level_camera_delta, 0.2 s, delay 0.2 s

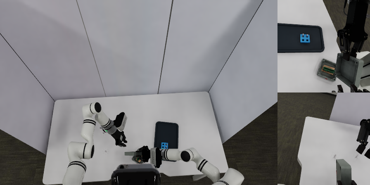R -8 1222 273, -75 64 16, -1 -26 97, 20. L -90 1193 328, 44 85 -30, -18 -24 -95, 21. Camera 1401, 0 87 49, 100 0 0

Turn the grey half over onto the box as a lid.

R515520498446559513480 L482545466510489493501
